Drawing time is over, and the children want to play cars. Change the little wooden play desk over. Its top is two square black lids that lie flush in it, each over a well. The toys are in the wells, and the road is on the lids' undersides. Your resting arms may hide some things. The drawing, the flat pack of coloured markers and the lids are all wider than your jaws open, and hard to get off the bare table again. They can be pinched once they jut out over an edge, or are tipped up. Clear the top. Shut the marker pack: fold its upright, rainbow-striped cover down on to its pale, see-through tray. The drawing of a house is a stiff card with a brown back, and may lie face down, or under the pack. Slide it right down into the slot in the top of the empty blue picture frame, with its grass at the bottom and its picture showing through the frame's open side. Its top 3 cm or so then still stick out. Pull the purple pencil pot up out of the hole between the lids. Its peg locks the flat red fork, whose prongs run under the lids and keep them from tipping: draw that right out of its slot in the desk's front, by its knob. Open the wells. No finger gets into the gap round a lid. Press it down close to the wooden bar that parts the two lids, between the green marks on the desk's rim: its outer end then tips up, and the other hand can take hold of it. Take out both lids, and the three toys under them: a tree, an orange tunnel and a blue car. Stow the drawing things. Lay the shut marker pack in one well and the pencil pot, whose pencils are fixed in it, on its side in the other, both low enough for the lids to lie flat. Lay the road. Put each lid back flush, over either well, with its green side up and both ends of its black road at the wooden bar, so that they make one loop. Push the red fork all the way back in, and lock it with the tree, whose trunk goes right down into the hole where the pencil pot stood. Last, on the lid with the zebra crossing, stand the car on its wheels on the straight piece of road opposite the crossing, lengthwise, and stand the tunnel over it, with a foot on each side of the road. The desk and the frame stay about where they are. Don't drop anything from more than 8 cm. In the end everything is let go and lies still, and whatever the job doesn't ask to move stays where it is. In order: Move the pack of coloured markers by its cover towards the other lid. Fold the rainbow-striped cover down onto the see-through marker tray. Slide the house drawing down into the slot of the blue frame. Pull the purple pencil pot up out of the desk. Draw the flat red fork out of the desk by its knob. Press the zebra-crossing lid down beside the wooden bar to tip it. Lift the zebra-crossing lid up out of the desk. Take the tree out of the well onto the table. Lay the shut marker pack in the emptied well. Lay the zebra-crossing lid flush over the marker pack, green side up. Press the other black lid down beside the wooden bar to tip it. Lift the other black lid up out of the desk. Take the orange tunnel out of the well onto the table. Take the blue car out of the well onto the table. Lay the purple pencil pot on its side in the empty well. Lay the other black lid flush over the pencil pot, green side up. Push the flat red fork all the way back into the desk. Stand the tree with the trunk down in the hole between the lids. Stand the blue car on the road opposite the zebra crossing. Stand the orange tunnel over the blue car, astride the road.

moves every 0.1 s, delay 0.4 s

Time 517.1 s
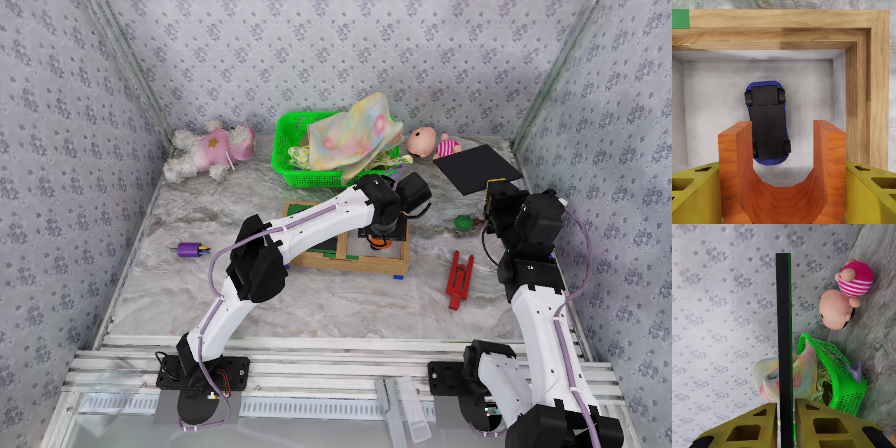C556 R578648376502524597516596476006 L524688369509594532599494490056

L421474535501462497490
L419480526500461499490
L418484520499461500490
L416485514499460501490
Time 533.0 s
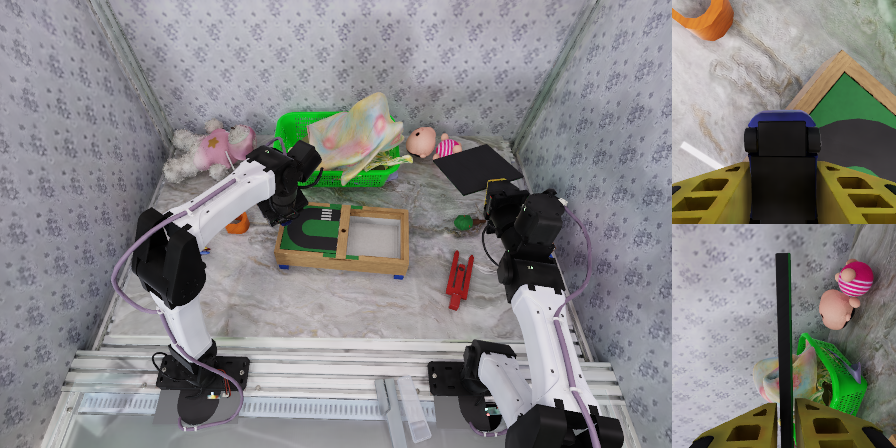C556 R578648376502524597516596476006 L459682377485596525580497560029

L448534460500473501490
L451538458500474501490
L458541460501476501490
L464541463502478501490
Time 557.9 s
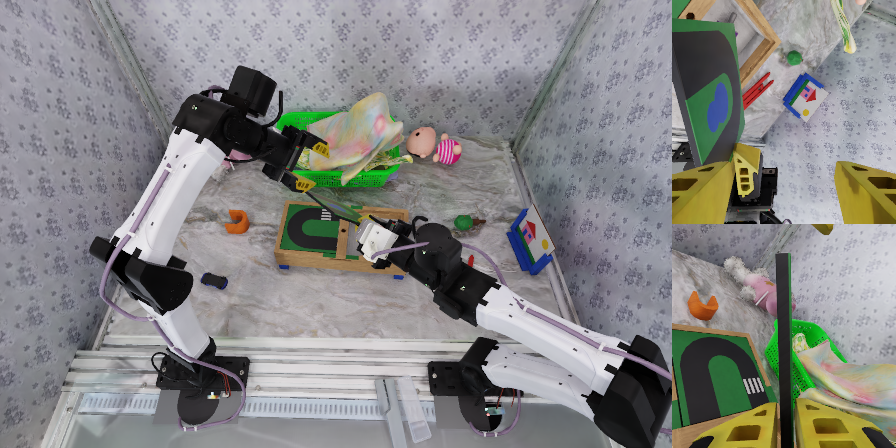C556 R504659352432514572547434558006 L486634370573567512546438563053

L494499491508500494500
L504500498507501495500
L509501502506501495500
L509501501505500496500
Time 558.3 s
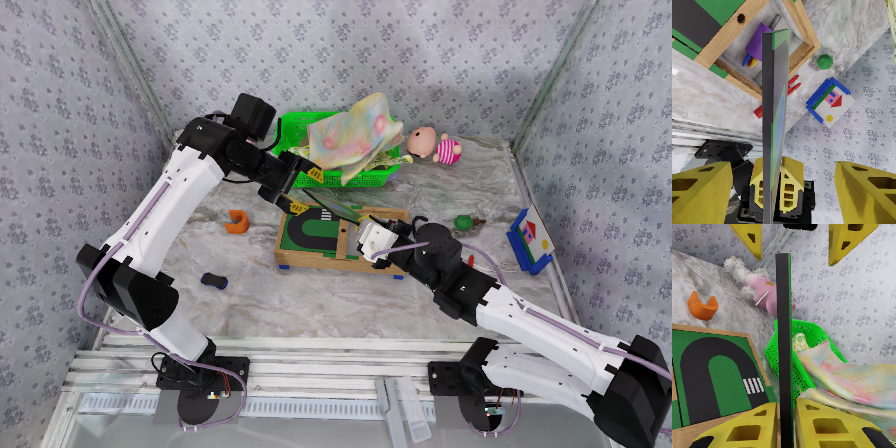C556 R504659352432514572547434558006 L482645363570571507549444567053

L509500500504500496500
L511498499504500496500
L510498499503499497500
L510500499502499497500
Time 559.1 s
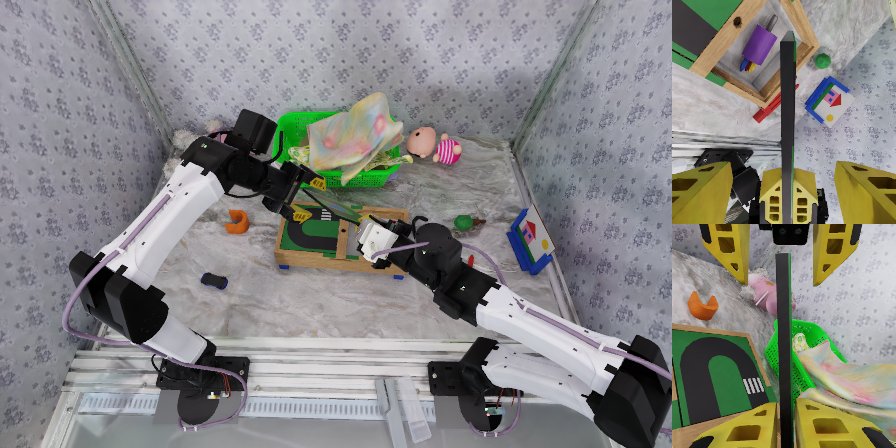C556 R504659352432514572547434558006 L484650363573568510548439563053

L504501500
L502501500
hold
hold
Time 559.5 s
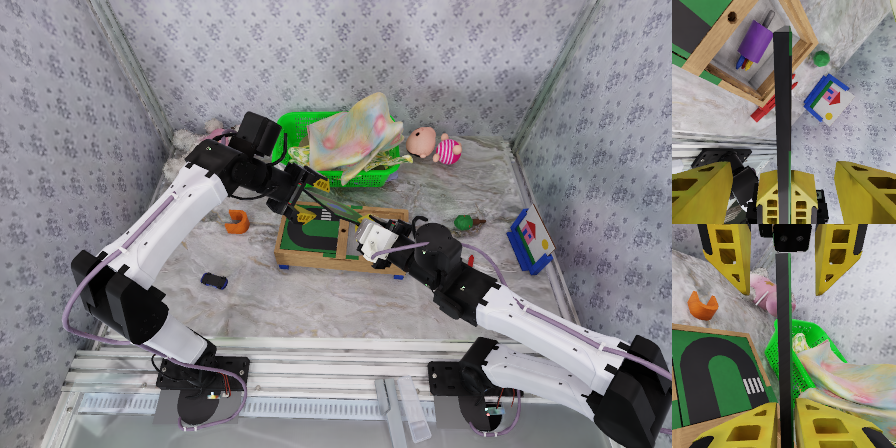C556 R504659352432514572547434558006 L486650363574567509548439563053

hold
hold
L500496500
L499494500
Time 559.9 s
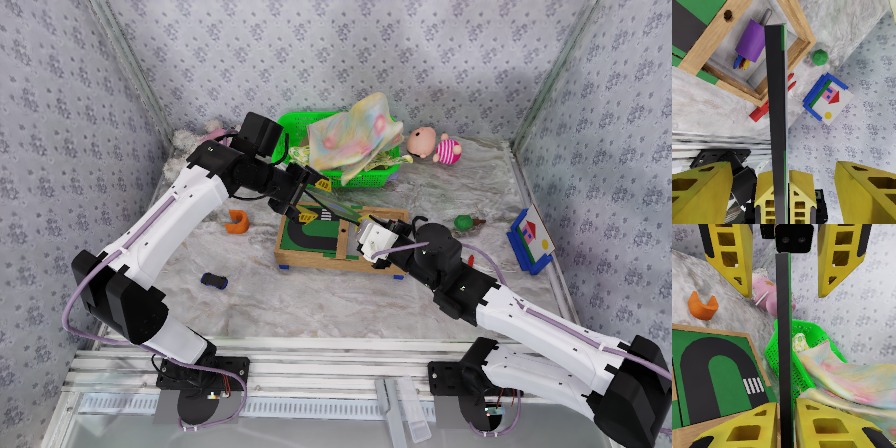C556 R504659352432514572547434558006 L487651363574567510548438563053

L499495499
L499496498
hold
hold
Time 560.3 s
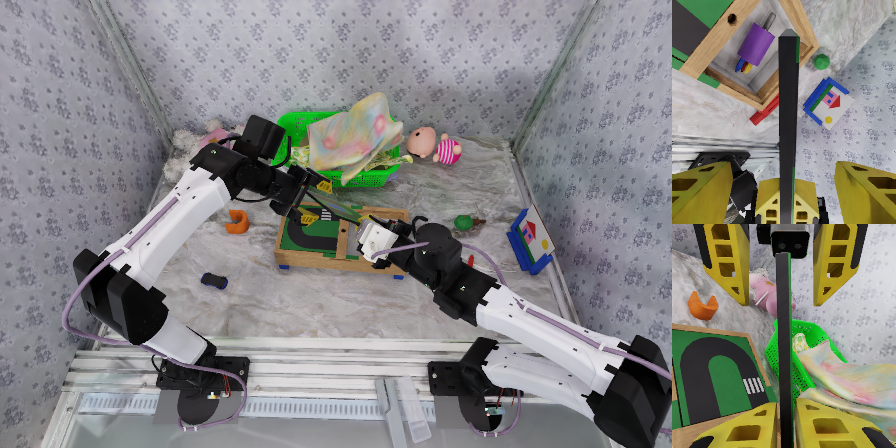C556 R504659352432514572547434558006 L487652364573567511547439564053

hold
hold
L500502500499500500460
L500502500499500500460
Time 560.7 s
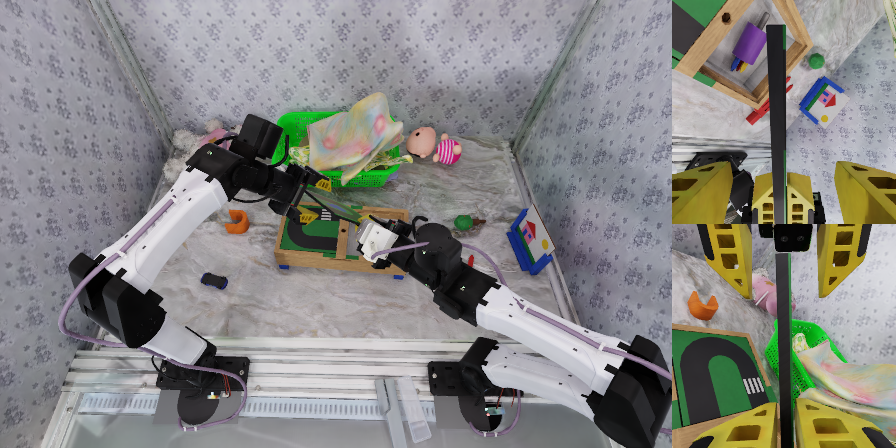C556 R504659352432514572547434558006 L487650363574566512546437563053

L500502500499500500466
L500501500499500500486
L500501500499500500495
L500501500499500500495
L501501500499500500495
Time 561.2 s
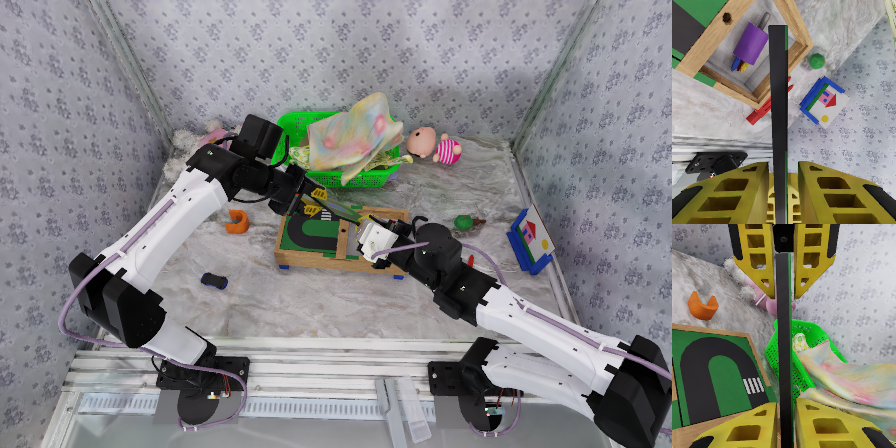C556 R504659352432514572548434558006 L487651363574567512546438563010

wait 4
R500501500499500500535
R500501500499500500535
R500501500500500500523
hold
hold
hold
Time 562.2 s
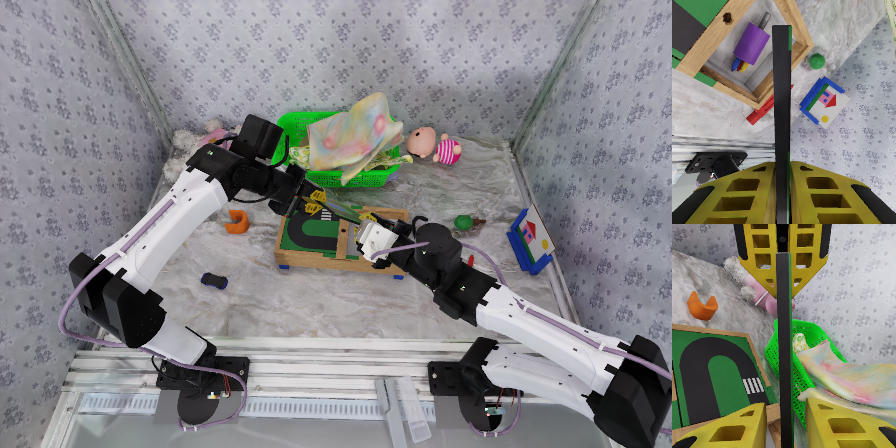C556 R504659352432514572548434558028 L487651363574567512546438563006

R504500497
R508499493
R519498484
R529500476499500499500
R534518490496500495500
R532538508493499492500
R533561525489497490500
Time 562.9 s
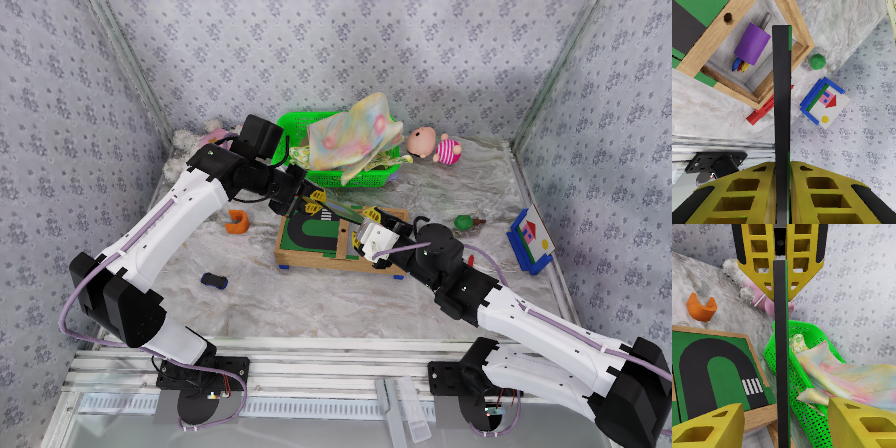C556 R504658351432512572548434557039 L487651363574567512546438564006

R531571527486493491500
R534564520488489496500
R535549512492486502500
R538535500497485508500 L502500501502502499495
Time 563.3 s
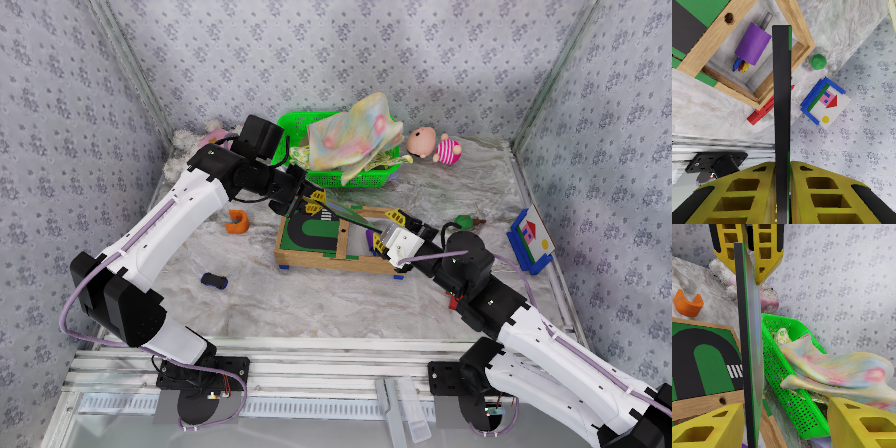C556 R516658351435511575551433554039 L487651363573567512546438564006

R538525492501485512500 L504501503503504498495
R528515486503485512500 L516508510510513495495
R517508483504485511500 L528514517518522492495
R502498484506486508500 L537522523526530489495
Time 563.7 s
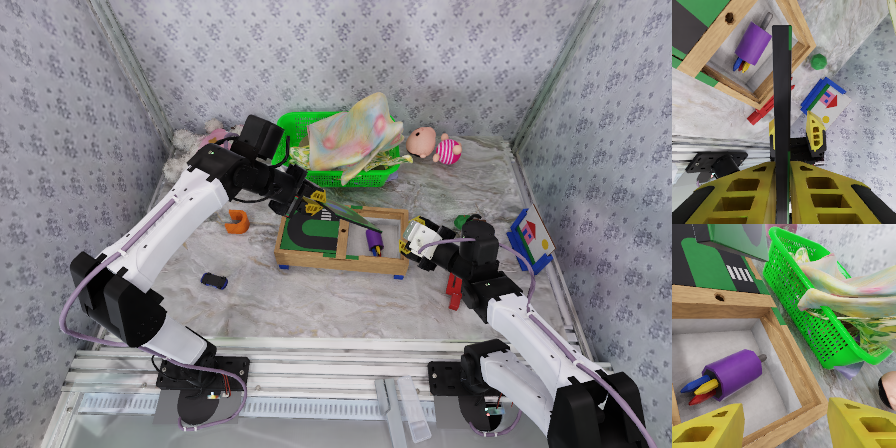C556 R534683361439530573550442565039 L487651363573567512546438564006

R494496486505488505500 L542525524532535486495
R492497488503491504500 L542522521537537483495
R494499491501493503500 L540518517541538480495
R496502492499495502500 L533515512538533481495
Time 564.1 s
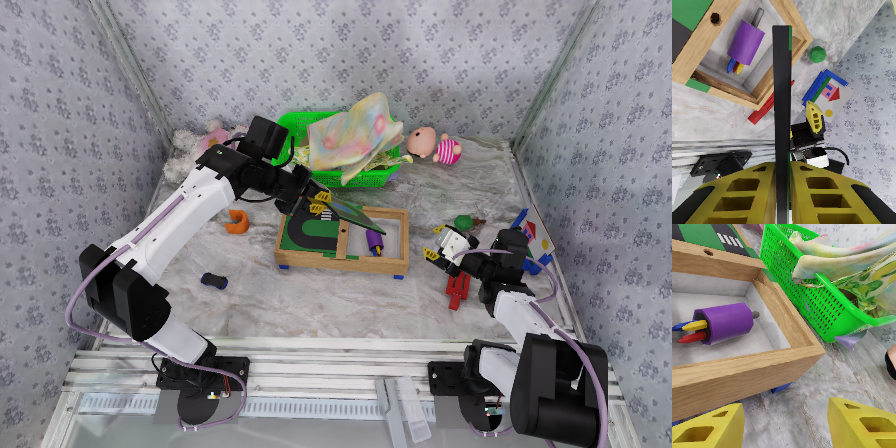C556 R548690360434524571553448567039 L491655366576564508550434556006

R497503493498496502500 L527515508534528482495
R497504494498498502500 L518515504526519486495
R498505496497499502500 L511516501519513489495
R499504497 L507512500513508492495
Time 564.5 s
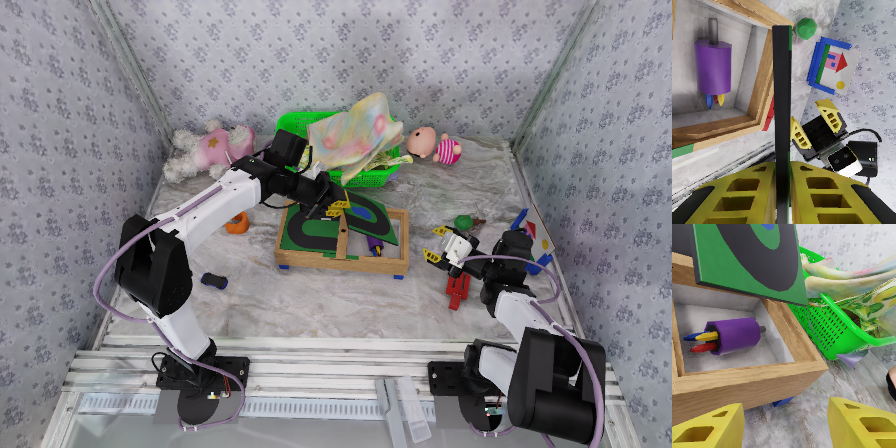C556 R547688359429519567549446568039 L502667372584554496554418521006

L505508501510506494495
L504503501508505495495
L503501500507504496495
L503501499506504496495
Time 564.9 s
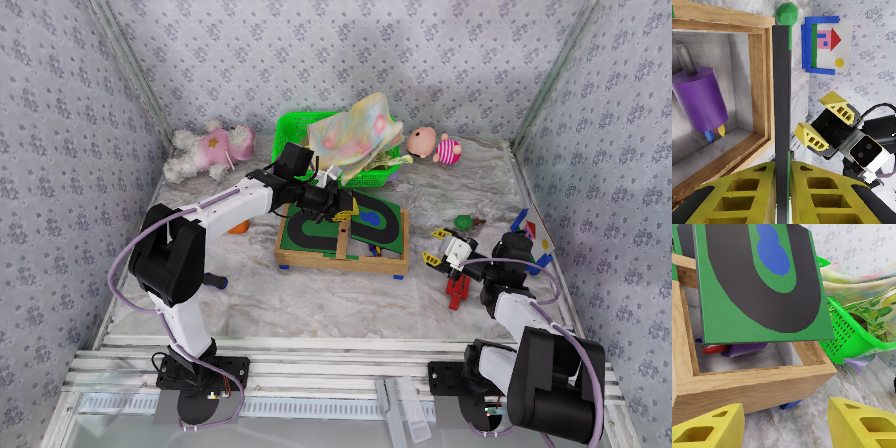C556 R546688357426519565548447570039 L506674373588547491547412498006

L502502498505504497495
L502502498504504497495
L502502497504504497495
L501502498503503497495
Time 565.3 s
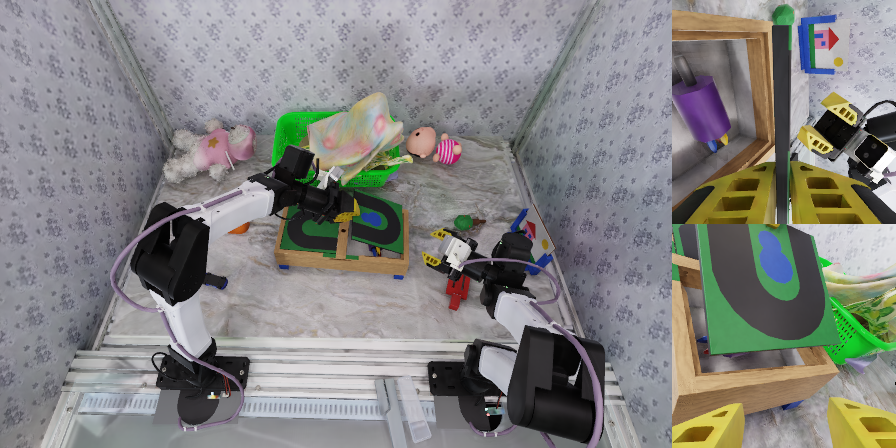C556 R546689357426519565548447570039 L507676374589545492545411493006

L501501499502502498495
hold
hold
hold
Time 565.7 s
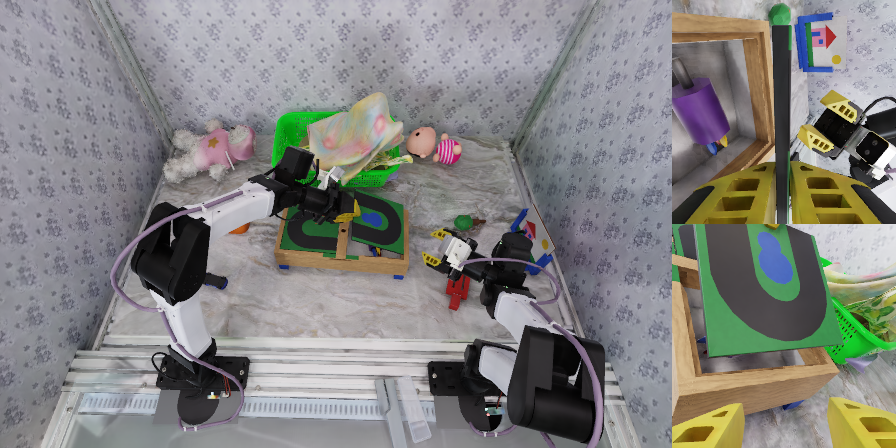C556 R546689357426519565548448570039 L507676373589544491543410490006

hold
hold
hold
L499502500
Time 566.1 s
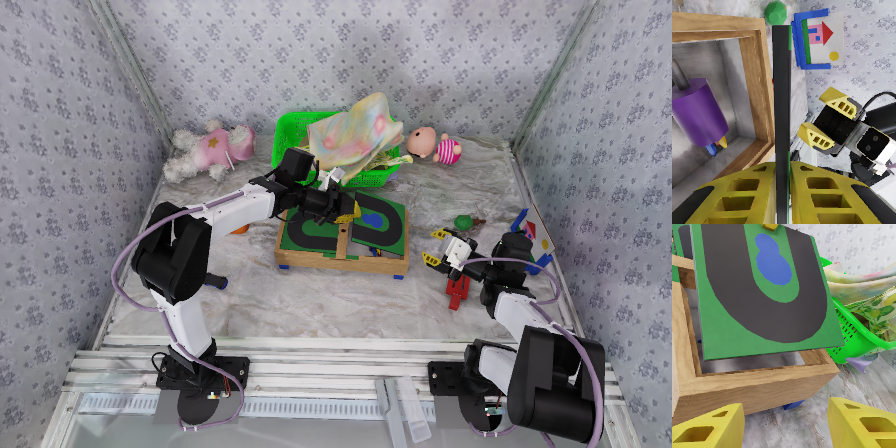C556 R546688357426519565548448570039 L507676373590543490542410488006

L499504500
L499507500
L499510500
L499513501
L499515501
L499514501
L499511501
L500506501
